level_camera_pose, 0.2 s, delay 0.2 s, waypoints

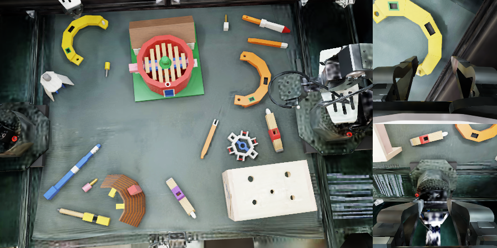R 334 649 210, 29 96 3, -5 -1 100, 38. L -336 800 542, 0 100 1, -48 -1 88, 50. Camera 901, 0 97 23, 100 0 0
R583662303529596503495499600038 L416700385500600501452499588050

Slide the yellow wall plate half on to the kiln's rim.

R585666302542591503495500600038 L416705385500600500451500587051
